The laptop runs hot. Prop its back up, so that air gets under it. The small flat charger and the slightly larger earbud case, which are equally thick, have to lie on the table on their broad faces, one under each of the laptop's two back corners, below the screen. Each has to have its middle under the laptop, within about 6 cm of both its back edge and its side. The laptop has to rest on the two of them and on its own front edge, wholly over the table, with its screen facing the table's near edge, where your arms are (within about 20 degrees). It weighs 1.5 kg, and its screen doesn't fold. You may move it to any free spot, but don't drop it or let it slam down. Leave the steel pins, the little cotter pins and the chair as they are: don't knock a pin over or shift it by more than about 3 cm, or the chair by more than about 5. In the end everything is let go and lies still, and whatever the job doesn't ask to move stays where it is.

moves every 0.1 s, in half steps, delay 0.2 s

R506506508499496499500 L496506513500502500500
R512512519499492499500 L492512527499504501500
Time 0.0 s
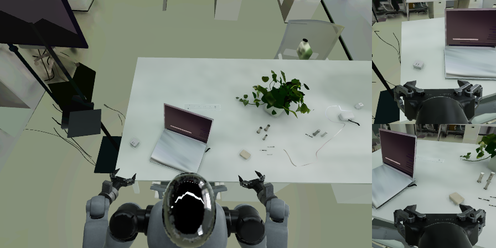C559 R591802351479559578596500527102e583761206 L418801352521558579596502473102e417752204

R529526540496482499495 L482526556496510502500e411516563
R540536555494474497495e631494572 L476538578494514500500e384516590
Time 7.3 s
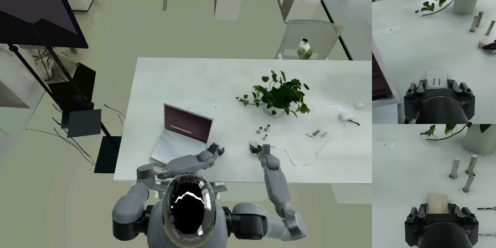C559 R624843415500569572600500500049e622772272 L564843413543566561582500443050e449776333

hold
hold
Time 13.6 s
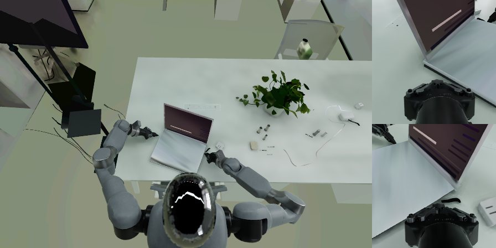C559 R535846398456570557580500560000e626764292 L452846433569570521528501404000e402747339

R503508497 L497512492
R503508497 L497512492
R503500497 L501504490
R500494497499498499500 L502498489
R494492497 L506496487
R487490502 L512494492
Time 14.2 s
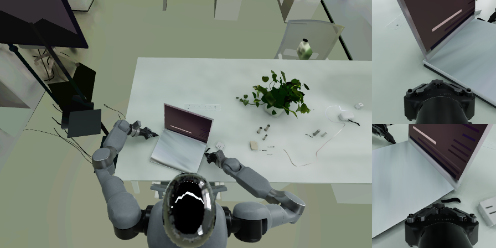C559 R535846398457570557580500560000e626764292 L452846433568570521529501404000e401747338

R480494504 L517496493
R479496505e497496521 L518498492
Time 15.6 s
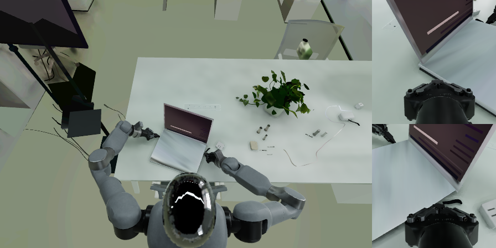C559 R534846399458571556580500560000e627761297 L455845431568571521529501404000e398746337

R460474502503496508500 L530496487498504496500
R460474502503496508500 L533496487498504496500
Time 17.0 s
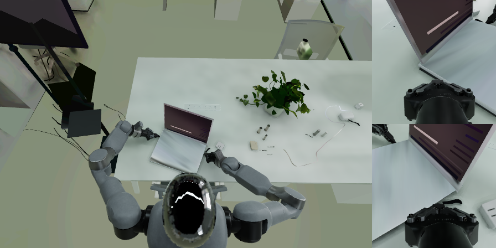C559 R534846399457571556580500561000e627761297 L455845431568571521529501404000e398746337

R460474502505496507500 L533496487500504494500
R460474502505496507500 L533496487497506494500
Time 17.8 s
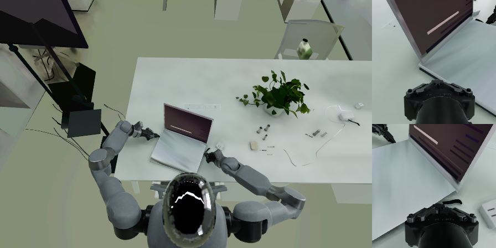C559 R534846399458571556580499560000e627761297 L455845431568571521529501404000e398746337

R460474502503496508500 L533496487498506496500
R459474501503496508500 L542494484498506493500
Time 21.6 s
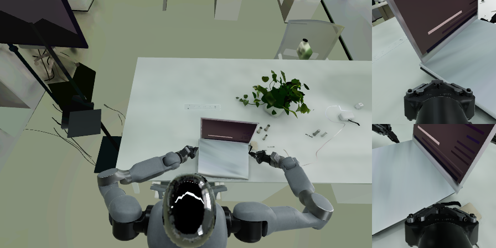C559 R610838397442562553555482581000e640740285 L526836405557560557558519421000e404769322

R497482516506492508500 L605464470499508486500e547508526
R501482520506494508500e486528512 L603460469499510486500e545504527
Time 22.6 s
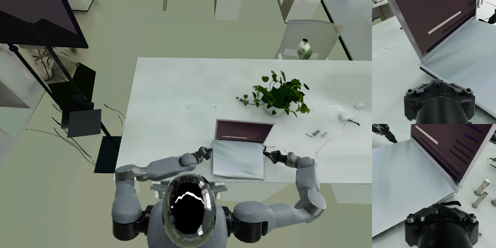C559 R633838397442562553555482582000e637747291 L549836403557560556559518421000e422773330

R464494522499494507500 L561472477492508488500
R457500521495492506500 L556476480489508488500
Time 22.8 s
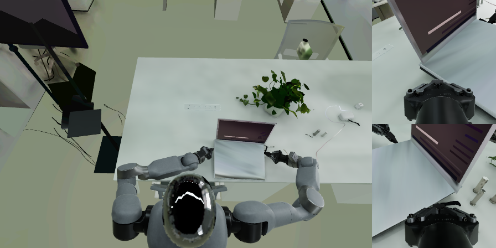C559 R636838397442562553555483582000e636747293 L551836404557560556559518421000e424772332

R453498522499492507500 L551472482492506488500e515480525
R452492521502492507500 L548470479497506489500e511478526
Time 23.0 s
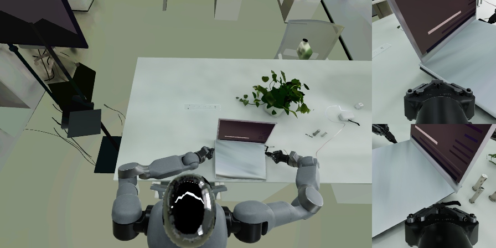C559 R637839397442564551555485582000e635748295 L552837404557562554558515420000e425772333

R451494518502492507500 L547470478498508490500
R450496517502492507500 L545474476497508489500
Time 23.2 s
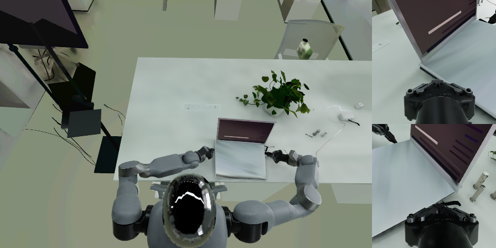C559 R637840398442565550555487582000e634748297 L553839404557563552559513420000e426770335

R451498515499492507500 L543478477495506490500
R453496514499492507500 L543478477495506490500e511486518
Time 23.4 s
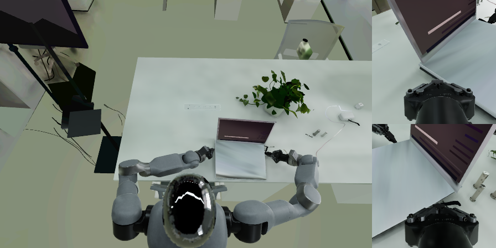C559 R637840398442565549555487582000e634749297 L553839404557563552559513420000e426769336

R451494515502492507500 L543478477497506492500e511486518
R450494514505492507500 L541478475500508492500
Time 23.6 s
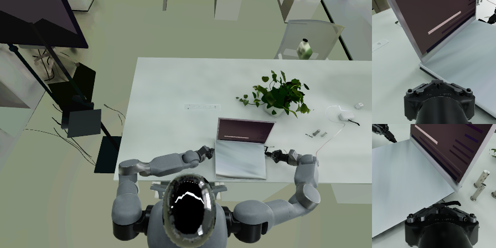C559 R637841398442566548556488582000e634749298 L553839404557564551559512420000e426769336

R450494514505492507500 L543476474498506490500
R450494514505492507500 L540476474498506490500
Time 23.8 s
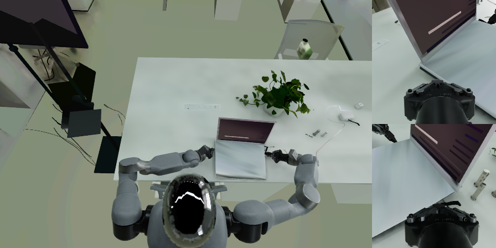C559 R637841398442566548556489582000e634749298 L553839405557564551559512420000e426767338

R450492514505492507500 L540478474498506490500
R450492514503492508500 L541476472498506490500
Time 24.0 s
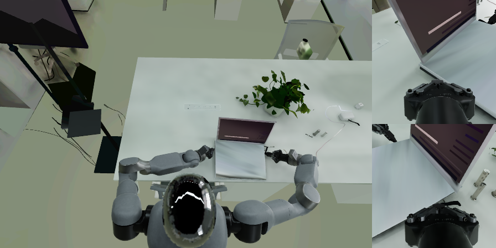C559 R637841398442566548556489582000e634749298 L553839405557564551558512420000e426767338

R450492514503492508500 L540476474498506490500
R450492514503492508500 L540476474498506490500
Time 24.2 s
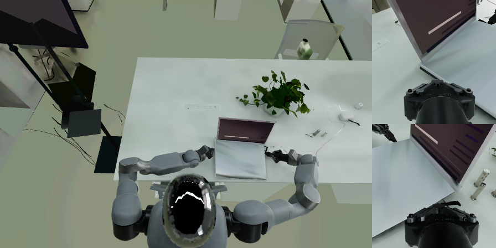C559 R637841398442566548556488582000e634749298 L553839405557564551558512420000e426767338

R450492514503492506500 L540476474498506490500
R450492514503492506500 L540476474498506490500
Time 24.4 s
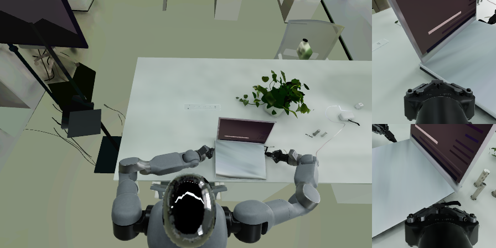C559 R637841398442566548556489582000e634749298 L553839405557564551559512420000e426767338

R450492514505492507500e490514505 L541476472498506490500
R450492514503492508500e490516508 L541476472498506490500
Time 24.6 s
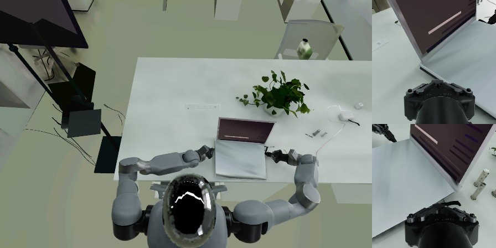C559 R637841398443566548556489582000e634749298 L553839405557564551559512420000e426767338

R450492514503492508500 L540476474498506490500
R450494514503492508500 L540476474498506490500
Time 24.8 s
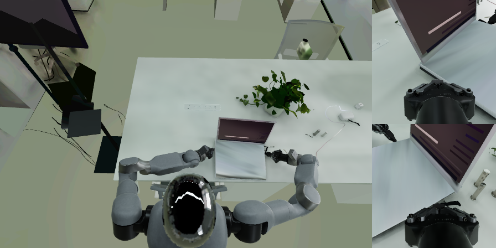C559 R637841398443566548556488582000e634749297 L553839405557564551559512420000e426767338

R450494514505492507500 L540476474498506490500
R450492514505490507500 L541476472498506490500
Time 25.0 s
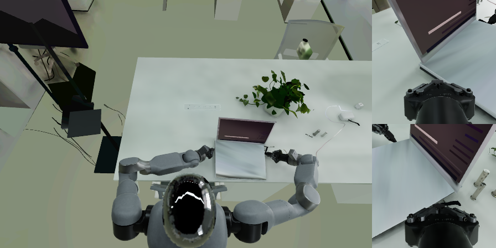C559 R637841398443566548556489582000e634749297 L553839405557564551559512420000e426767338

R450492514505490507500 L540476474498506490500
R450492514503492508500 L540476474498506490500
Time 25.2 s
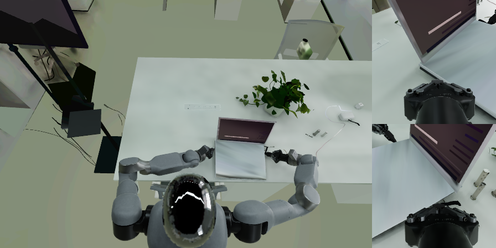C559 R637841398443566548556489582000e634750297 L553839405557564551559512420000e426767338

R450492514503492508500 L540476474498506490500
R450492514503492508500 L540476474498506490500
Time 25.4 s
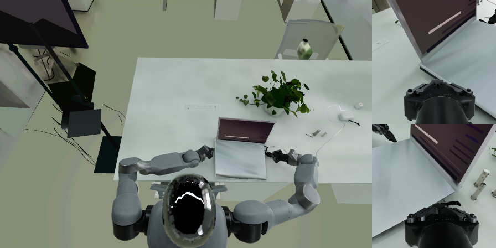C559 R637841398442566548556488582000e634750298 L553839405557564551559512420000e426767338

R460494512503494506500 L531482477498506493500
R468496512502494504500 L525486482498504496500
R476498508502496504500 L516492485
R483498507500498503500 L509496490499502499500
R500492506 L497496494e494482513
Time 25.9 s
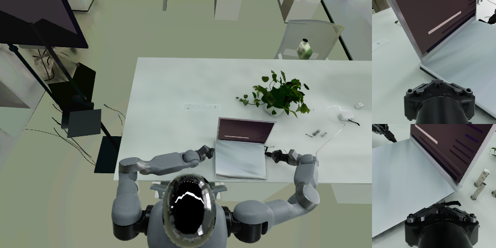C559 R637841398442566548556489582000e633750298 L553839405557564551558512420000e426767338

R516486503 L484496497499500501500e485476514
R532466491501500501538 L466474490500500500527
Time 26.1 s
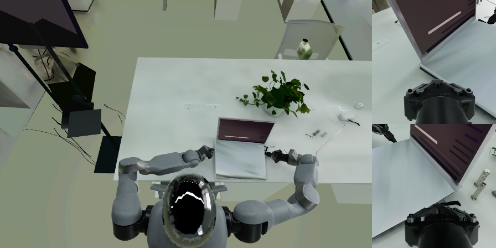C559 R637841398442566548555489583000e633750299 L553839404558564551558511419000e426766338

R545450476501502499538 L451458483500500500527
R546438464501502499540 L452438470500500500540
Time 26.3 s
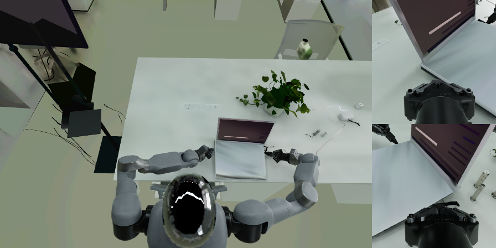C559 R638839398440565547555490583004e633749300 L551838404558564550558511419003e423764340

R537436458500500500540 L464420459500500497540
R522454466500498500540 L480434463500502497540e456464504
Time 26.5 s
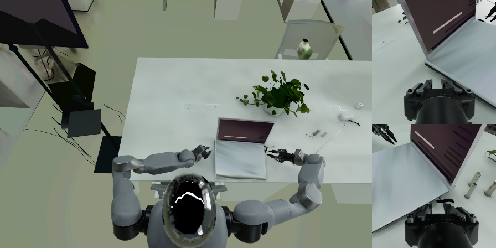C559 R644833395442565548556489582033e635746297 L544834402557565551558512420027e417762339

R513470479500498500540 L489456474500502497540e474462511
R499488489499498501534 L494480486500500500540
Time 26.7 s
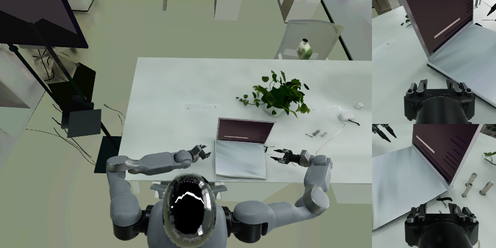C559 R648827391442565548556489582059e638743292 L541827398557565551558511420055e412759338

R499496499500500500521 L495496493500500500527
R497500500500500500509 L500500497500500500513
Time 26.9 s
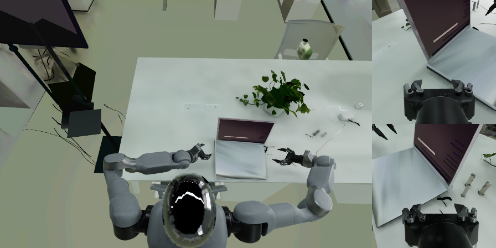C559 R649825389441565548555489583086e639741291 L540823397558564551558511419082e410756339

hold
hold
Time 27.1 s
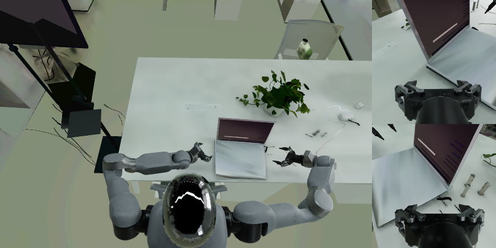C559 R649824389442565548555489583100e639741290 L540823396558564551558511419101e409755339

hold
hold
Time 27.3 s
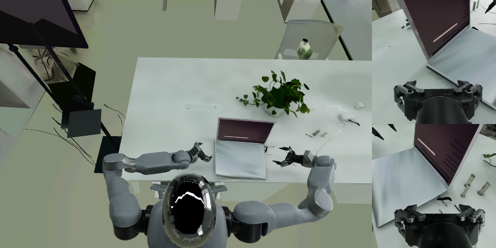C559 R649824389442565548555489583101e639741290 L540823396557564551558512420102e409755339

hold
hold
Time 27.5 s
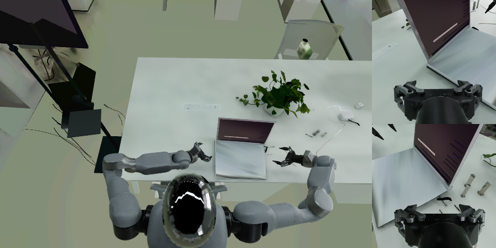C559 R649824389441565548555489583101e639741290 L540823396557564551558512420102e409755339

hold
hold
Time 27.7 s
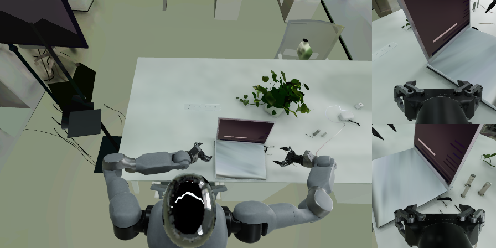C559 R648824389441565548555489583101e639741290 L540823396557564551558512420102e409755339

hold
hold
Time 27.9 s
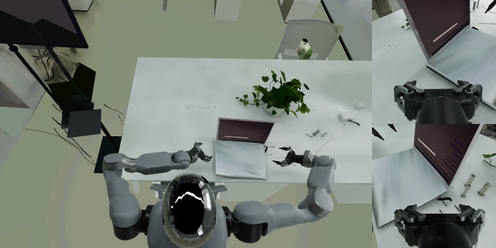C559 R648824389441565548555489583101e639741290 L540823396557564551558512420102e409755339

hold
hold
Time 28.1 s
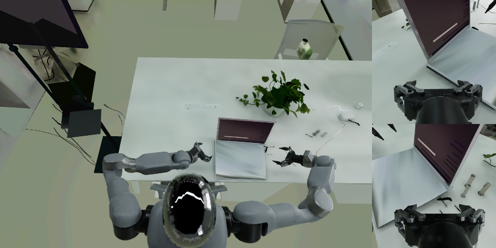C559 R648824389441565548555489583101e639741290 L540823396557564551558512420102e409755339

hold
hold
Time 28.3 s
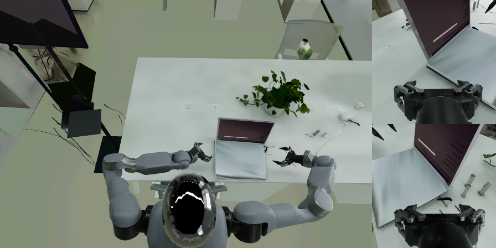C559 R648824389441565548555489583101e639741290 L540823396557564551558512420102e409755339

done
